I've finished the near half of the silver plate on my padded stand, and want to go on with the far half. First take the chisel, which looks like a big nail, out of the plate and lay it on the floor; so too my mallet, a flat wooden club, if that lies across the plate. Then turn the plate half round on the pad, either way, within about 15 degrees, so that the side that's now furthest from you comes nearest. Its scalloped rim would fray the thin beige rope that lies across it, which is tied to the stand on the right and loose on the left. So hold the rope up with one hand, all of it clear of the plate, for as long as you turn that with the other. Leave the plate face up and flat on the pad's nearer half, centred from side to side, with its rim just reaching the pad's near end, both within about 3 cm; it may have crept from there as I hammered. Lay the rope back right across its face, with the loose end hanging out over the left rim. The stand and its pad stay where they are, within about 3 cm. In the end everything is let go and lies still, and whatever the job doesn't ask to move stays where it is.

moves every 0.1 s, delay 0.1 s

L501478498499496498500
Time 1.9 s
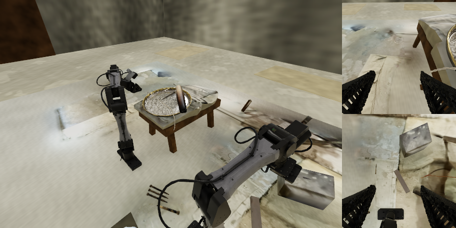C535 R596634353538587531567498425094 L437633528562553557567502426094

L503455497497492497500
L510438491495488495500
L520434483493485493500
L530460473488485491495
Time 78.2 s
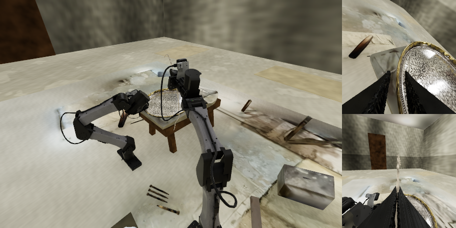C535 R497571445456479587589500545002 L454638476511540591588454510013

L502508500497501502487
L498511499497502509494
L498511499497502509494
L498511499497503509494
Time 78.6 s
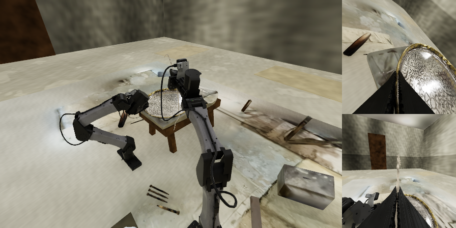C535 R497571445456479587589500545002 L454638477512540591586449511006

L498504499498503509495
L497497498498503509495
L497491498499503509495
L497484497499502509495
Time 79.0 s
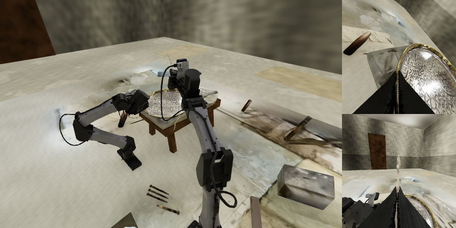C535 R497571445456479587589500545002 L454637477512541590586450511006

L496487498499502508494
L496491498500502506495
L496496498500502505494
L496496498500502504495
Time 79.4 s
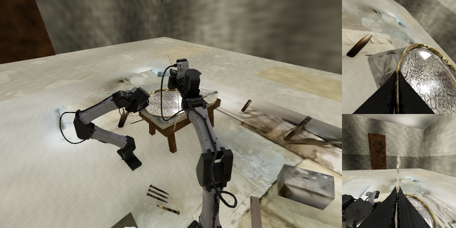C535 R497571445456479587589500545002 L454635477511542590587453512006

L496496498500502504495
L496496498500502504495
L496496498500501504495
L497497498500501504495
L498499499
hold
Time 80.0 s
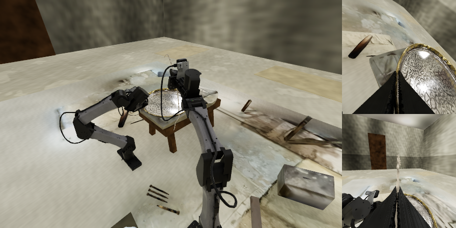C535 R497571445456479587589500545002 L453634476511542590589455510006

L500502500
L500502500
L500502500
L500503501
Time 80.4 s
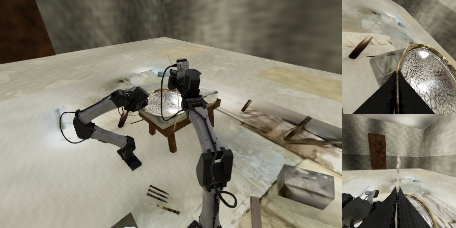C535 R497571445456479587589500545002 L453633476511542590589455510006

L500503501
L500503500
L500503500
L500503501
L500502501
L500502501
L501502500
L501502500
L501502500
L500502500
L500502500
L500500505500504501495
L500497510500507501495
L501493513501511500494
L502488513504513499494
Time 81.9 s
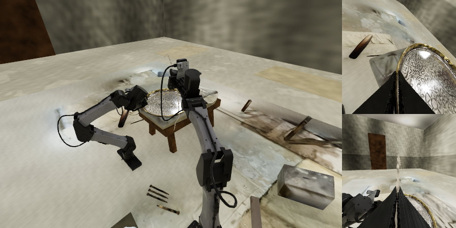C535 R497571445456479587589500545002 L453634478513545588590456509007

L503485512505514498494
L505483510505515497494
L507482509506515496494
L508481507507516495494
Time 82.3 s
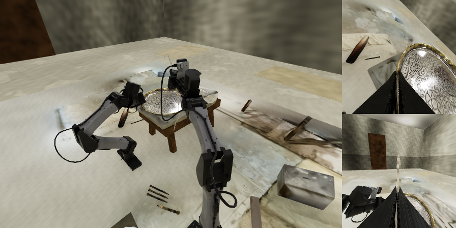C535 R497571445456479587589500545002 L451633483518546587591458503007

L511481507507517495494
L513481508507518494494
L517481512508520494494
L519479514509521493494
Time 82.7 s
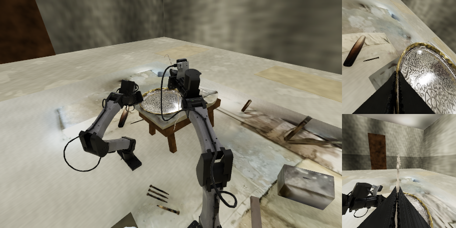C535 R497571445456479587589500545002 L449633486525547584590458497007

L522477517510525494494
L525476520511527494494
L528473524512531495494
L528470526513534495494
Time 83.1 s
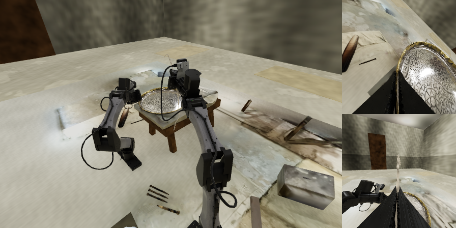C535 R497571445456479587589500545002 L449635494538550578589456485007

L528466527515536495494
L528462526518537495494
L529459523520537496494
L527459522520536496495
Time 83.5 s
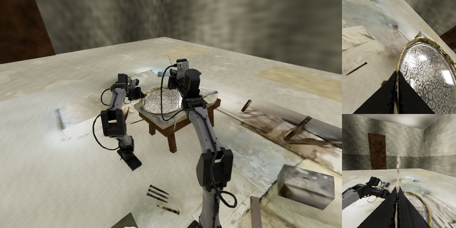C535 R497571445456479587589500545002 L453636505560550562579452463006

L526463521520535497495
L526464518520534498495
L526466515522533499495
L525468514524532501496
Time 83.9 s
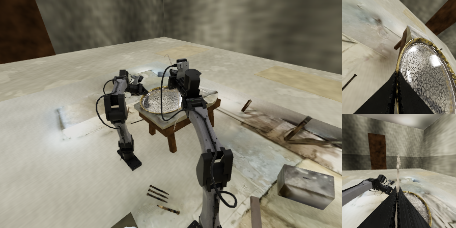C535 R497571445456479587589500545002 L458635513577548543564450441005

L527470512527531502496
L528472511530531503496
L528474511533530503496
L526475513536529503496
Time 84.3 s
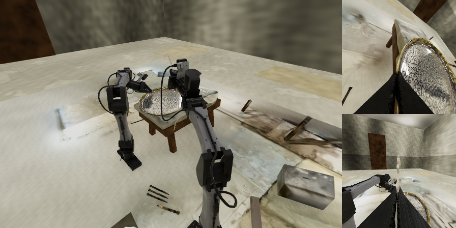C535 R497571445456479587589500545002 L465634515585548522547453425005

L524476517539529502496
L524477520541529501496
L525477522541528499496
L526477524541527497495
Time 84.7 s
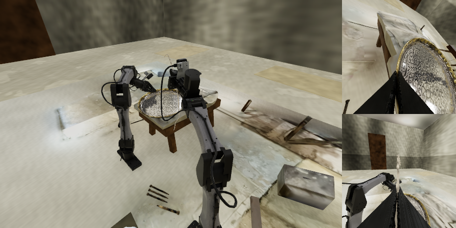C535 R497571445456479587589500545002 L472633514587550503528457414006

L534476526540521496495
L542475527539514494495
L548475527535509493495
L550475529533506493495
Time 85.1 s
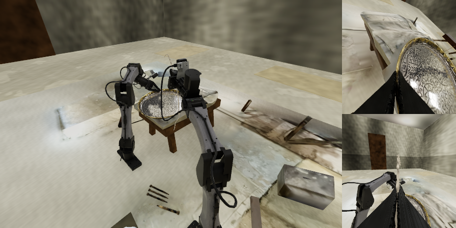C535 R497571445456479587589500545002 L479633514586550495516463408006

L542475530530504493494
L526484530528501493494
L513491530525500494494
L508492529524499494494
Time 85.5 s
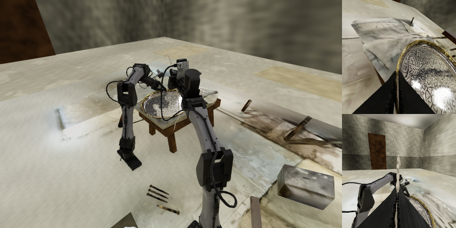C535 R497571445456479587589500545002 L488632515588547494509470405007

L508491528523499496494
L508491528523499497494
L508491528522499497536
L508491528522499497536
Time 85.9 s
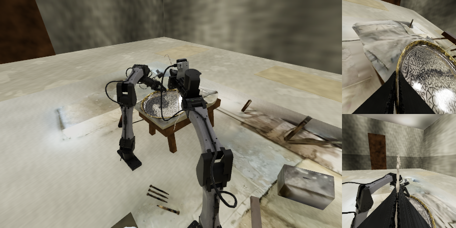C535 R497571445456479587589500545002 L488632516588547495509473404016

L507491526519498497525
L505491518512497498500
L504492513508497498500
L504491512507497498500
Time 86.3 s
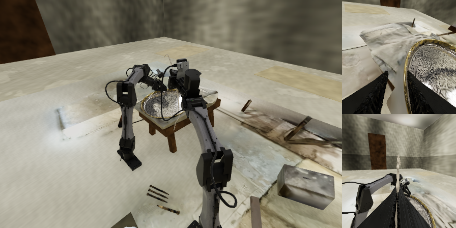C535 R497571445456479587589500545002 L489632519589546499508483402041

L503478511507498498500
L502465509507498498500
L501466509507498498500
L501472506505498496500
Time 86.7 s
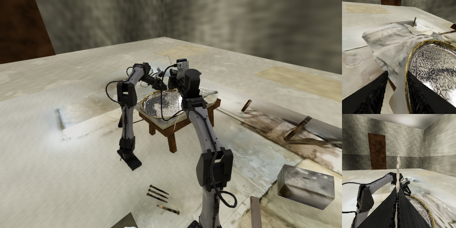C535 R497571445456479587589500545002 L489628521588548503509489401042

L501482501502499496500
L502484500500499495500
L502483500500499495500
L502483501501499494500
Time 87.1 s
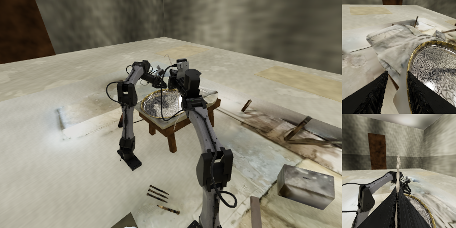C535 R497571445456479587589500545002 L489628522587549504510490401042

L502483500501500494500
L503486499500500495500
L503488499501501496500
L502492499501501497500
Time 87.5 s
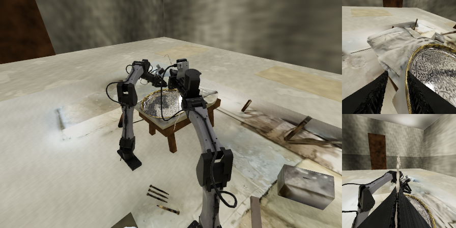C535 R497571445456479587589500545002 L489625521588547504510489401042

L501497500
hold
hold
L500502501
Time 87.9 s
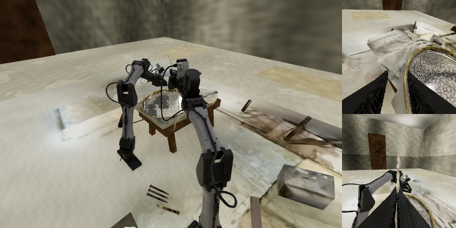C535 R497571445456479587589500545002 L490623521589545503509489401042

L500502501
L500502502
L500502501
L500502502
L500502501
L500502501
L500502501
hold
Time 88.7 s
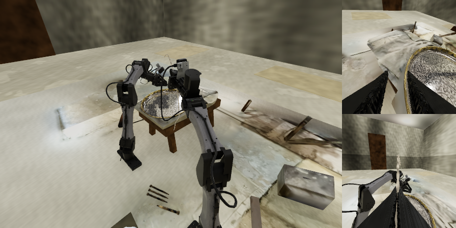C535 R497571445456479587589500545002 L490623521589545504509490401042

hold
L491484493504498499500
L483466486508496498500
L473450473514494496505
L464436460521492495505
L473444462518494496507
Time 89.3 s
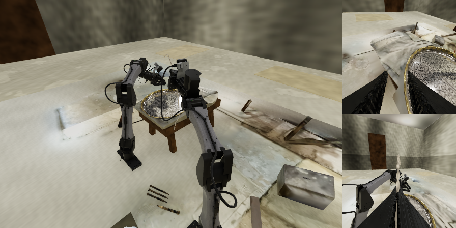C535 R497571445456479587589500545002 L484617518589543511515496401046

L476446458521495495500
L477454458521494496500
L475463458520493496500
L477461456522493497500
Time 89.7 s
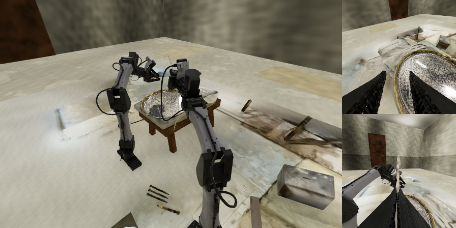C535 R497571445456479587589500545002 L476604506589537525522513403050

L482461455522494497500
L488472469516496498500
L491477470516496499508
L493480467516496500508
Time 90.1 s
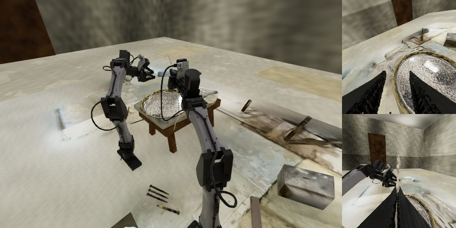C535 R497571445456479587589500545002 L471596494589530535527530408053

L492481462518495500500
L497473456522496502500
L503471456523497504500
L506474464521497504500
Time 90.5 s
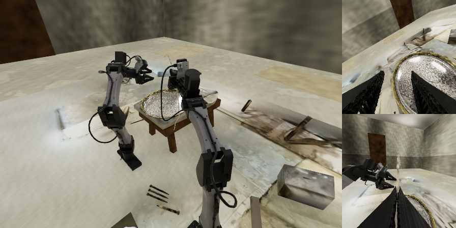C535 R497571445456479587589500545002 L471590481588524541528545415057

L511470465521498505505
L514462464523498505505
L514450462525498501500
L508439463526495497500
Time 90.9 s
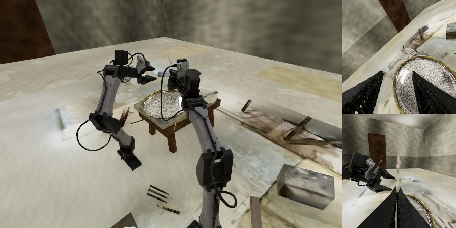C535 R497571445456479587589500545002 L479583467591521536516562423062

L496435468523492491500
L488431471520490487500
L482448488514487488500
L483468504507486491500
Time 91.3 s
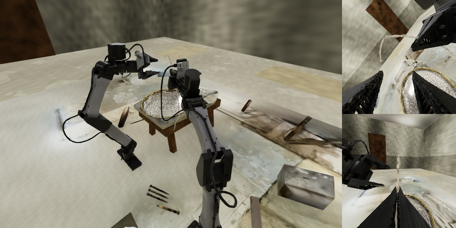C535 R497571445456479587589500545002 L482565449596506528514576437062

L485486522502483494500
L488490517501487495500
L490489511501491495500
L491487506502493495500
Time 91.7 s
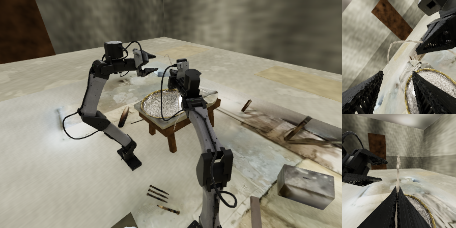C535 R497571445456479587589500545002 L480565454592506538520576438062

L491487504502494495500
L492488502502496496500
L493490499502498496500
L495492496502500497500
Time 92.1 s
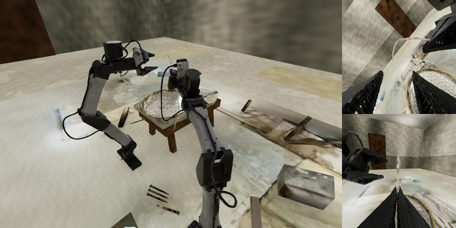C535 R497571445456479587589500545002 L479562455590502543526576440062

L498497497
L499499498
L499501498
hold
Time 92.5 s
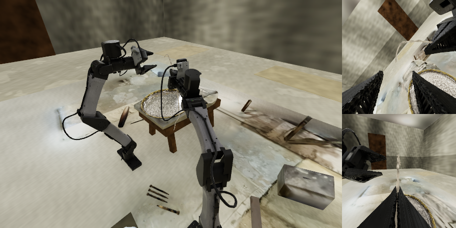C535 R497571445456479587589500545002 L478561455590500543528576441062

L500501498
L501502499
L502502500
L502502500
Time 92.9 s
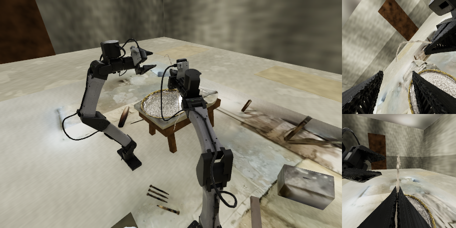C535 R497571445456479587589500545002 L478561455590500543528576442062

L502502500
L502502500
L501502500
L501502501
L501502501
L501502501
L501502500
L512498503
L522494506
L529492510500500501496
L527492517500495501500
L520493517501494500500
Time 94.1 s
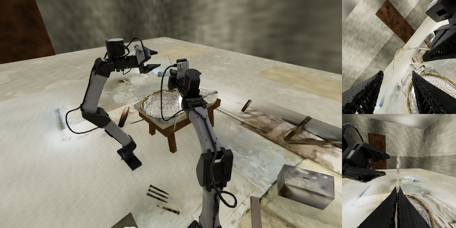C535 R497571445456479587589500545002 L486561456592503539523576439059

L512491511502495498492
L506489510502496497492
L504487506503497496495
L504487505503498496500
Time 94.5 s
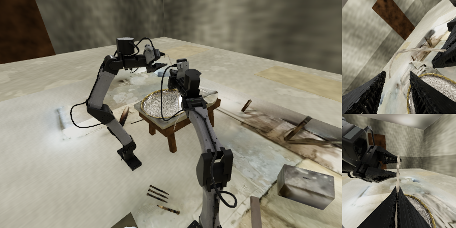C535 R497571445456479587589500545002 L492562459591506541522576439051

L506488505502498496500
L506489505502498497500
L505489504502498497500
L503490503502498497500
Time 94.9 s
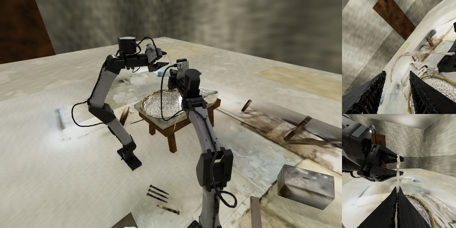C535 R497571445456479587589500545002 L494561461591506541523576439051

L500490502502498496500
L499489502503498496500
L500490502502499496500
L500492502502499497500
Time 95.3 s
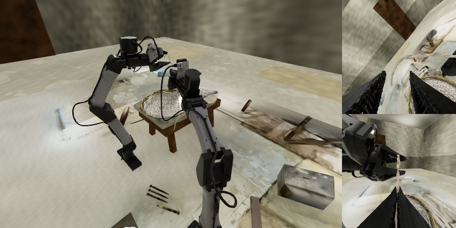C535 R497571445456479587589500545002 L495561461591505542524576439051

L500493501502499498460
L501494500502499498460
L500494500502499498468
L500494501501499498489
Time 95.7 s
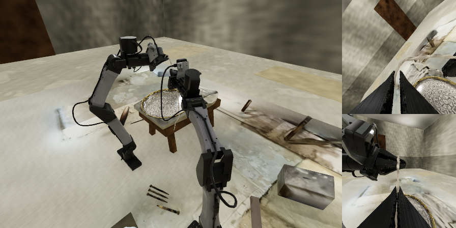C535 R497571445456479587589500545002 L495560461591504542524576440007

L500495501
L500496501
L499495501
L499496501
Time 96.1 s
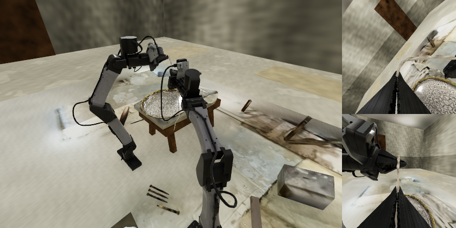C535 R497571445456479587589500545002 L495560461591504542525576440002

L498496501
L498496501
L498496500
L498497500
L499498500
L499498501
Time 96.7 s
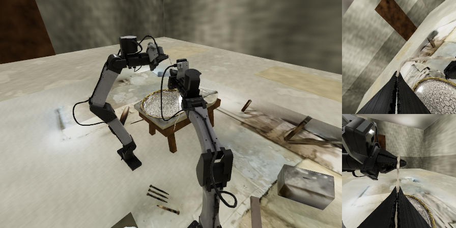C535 R497571445456479587589500545002 L495559461591503542525576440002

L499498501
hold
R500500500500500500539
R500500500500500500539
R500500500500500500525
L501505498
L501506498
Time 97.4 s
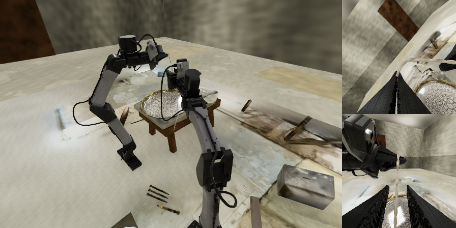C535 R497571445456479587589500545039 L495557461590500543528576442002

L501506499
R506500488500500500507 L501506499
R512500476500500500507 L501506499
R514499468501500500511 L497513511497501502499
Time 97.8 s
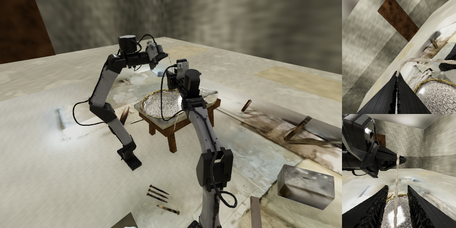C535 R497574445456482588589501545046 L495557461590500543528576442002

R516487461504500500507 L494520524495500501499
R517480462506500501500 L492524531494501500499
R516482465505500501507 L494519526493505496499
R514489469504499500508 L496513522494508493499
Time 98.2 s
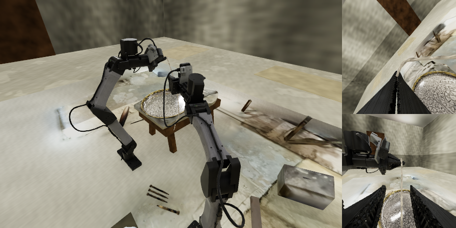C535 R501572435457480588590500544055 L490567474586507550530573439002

R513494472502499500505 L496511521495509492499
R511496478 L499505511497509493499
R507495485 L498505512497509493499
R503495490 L496507515497508493499
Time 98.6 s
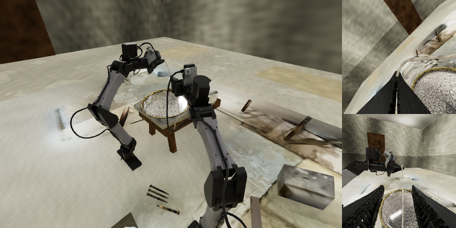C535 R504571429458479588590500543059 L488572483587506548531568434002

R502498493 L492515526495505494499
R503498494 L496512518496506495499
R502498494 L496512517496506495499
R502497494 L495516520495506495499
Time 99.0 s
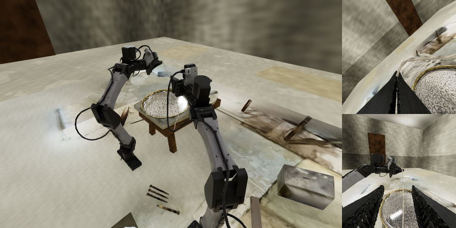C535 R505571429457480588590499544059 L485576491588505548534564431002

R501496494 L492525529492504495499
R501496496 L495522524493504496499
R501498498 L495523524492504496499
L493524524492504496499
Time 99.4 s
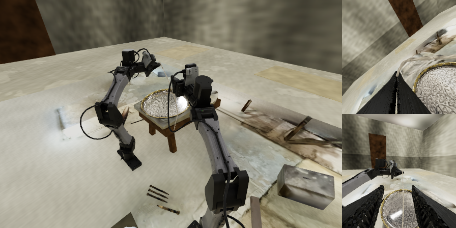C535 R505570427456479587590499544059 L481583499588504547536559427002

L489531528491503495499
L492527523492503496499
L492529522491503496499
L490528522492503496499
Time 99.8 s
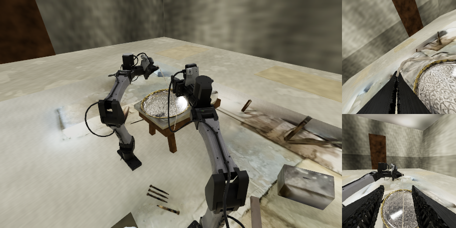C535 R505570427456479587590500545059 L478590507588505547538553424002

L487534525490502496499
L490530522491502496499
L491532521490502496499
L489533520491502496499
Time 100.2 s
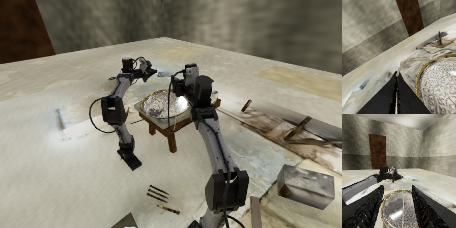C535 R505570427456479587590500545059 L474599514588505547540546421002

L486538524490502495499
L489533520490502496499
L490535518490502496499
L490536515491502496499
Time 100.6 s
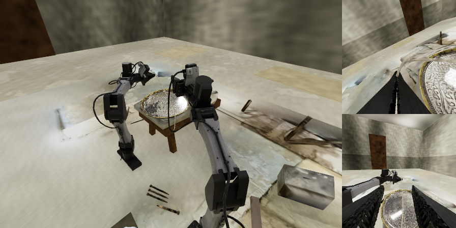C535 R505570427456479587590500545059 L470608521588506548542539418002

L488543516490502496499
L490538514490502496499
L491539512490502496499
L492540508491502496499
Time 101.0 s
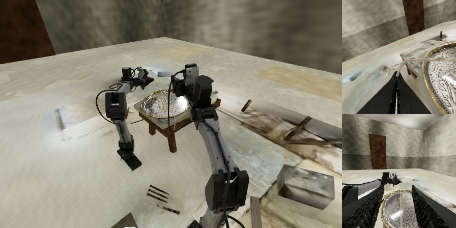C535 R505570427456479587590500545059 L467618525588507547543532415002

L490547509491501496499
L491541508491500496499
L491538505492500496499
L492532502494500497499
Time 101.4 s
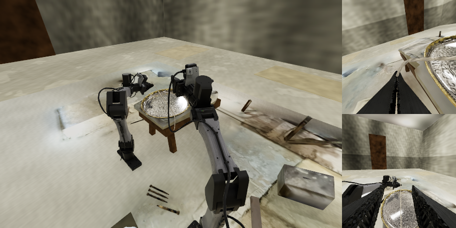C535 R505570427456479587590500545059 L465630527588508546543525413002

L492531501494500497499
L493530501494500498499
L494526498495500498499
L494523496495500498499
